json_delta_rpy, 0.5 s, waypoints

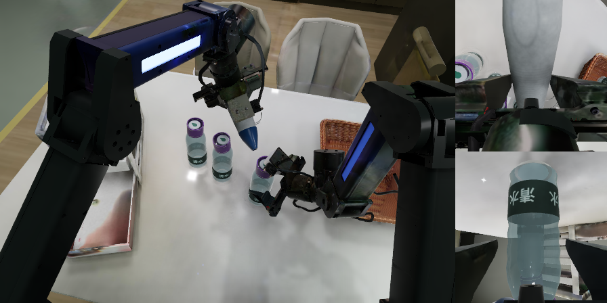R 363 -104 85, 45 71 -53, -84 54 0, 78. L 502 -31 226, 27 -23 -93, 27 -91 31, 54. Camera -2 -8 693, 60 -1 -80, 2 -100 3

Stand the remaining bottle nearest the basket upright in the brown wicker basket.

{"right": {"position": {"x": 3.7, "y": -10.2, "z": 2.8}, "rotation": {"roll": 0.1, "pitch": -0.3, "yaw": -48.6}, "grip": 0.93}, "left": {"position": {"x": -0.1, "y": -0.1, "z": 0.1}, "rotation": {"roll": 0.3, "pitch": -0.1, "yaw": 0.6}, "grip": 0.16}}
